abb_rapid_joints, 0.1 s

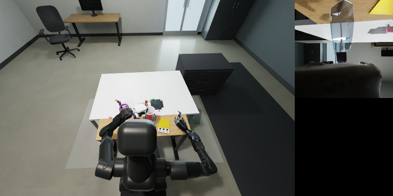R joints -11 -54 18 2 -124 9 -37, 466 -334 138, 94 -7 -34, 8 100 0, 57, tips -55 85 167, -60 158 180, -50 91 113, -69 94 108, -86 95 101. L joints -58 27 -28 -13 30 4 -47, 461 -11 239, 14 -26 -96, 50 -82 30, 5, tips -4 123 149, -3 155 158, 16 107 102, 27 112 103, 43 113 105. Camera -95 -35 1141, 63 1 -78, 2 -100 0
T_ROB_R: MoveAbsJ [-11.4,-53.8,17.7,2.5,-123.8,9.4,-37.4], vmax, fine, tool0;
T_ROB_R: g_MoveTo 56.8;
T_ROB_R: Set_thumb [-55.0,85.0,167.1];
T_ROB_R: Set_index [-59.8,157.7,179.6];
T_ROB_R: Set_middle [-50.4,91.4,112.9];
T_ROB_R: Set_ring [-69.3,93.9,108.5];
T_ROB_R: Set_little [-86.4,95.4,101.3];
T_ROB_L: MoveAbsJ [-57.7,27.0,-28.2,-12.8,30.3,3.7,-47.4], vmax, fine, tool0;
T_ROB_L: g_MoveTo 4.9;
T_ROB_L: Set_thumb [-4.4,123.1,149.3];
T_ROB_L: Set_index [-3.4,154.9,157.8];
T_ROB_L: Set_middle [16.1,107.2,101.6];
T_ROB_L: Set_ring [26.6,112.0,103.3];
T_ROB_L: Set_little [42.7,113.3,105.2];

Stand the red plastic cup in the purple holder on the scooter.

T_ROB_R: g_MoveTo 61.8;
T_ROB_R: Set_thumb [-54.9,85.8,166.9];
T_ROB_R: Set_index [-59.8,157.4,179.6];
T_ROB_L: MoveAbsJ [-58.2,25.7,-28.8,-11.4,31.3,3.3,-46.6], vmax, fine, tool0;
T_ROB_L: g_MoveTo 1.9;
T_ROB_L: Set_thumb [-4.4,123.0,149.3];
T_ROB_L: Set_index [-3.4,155.1,157.9];
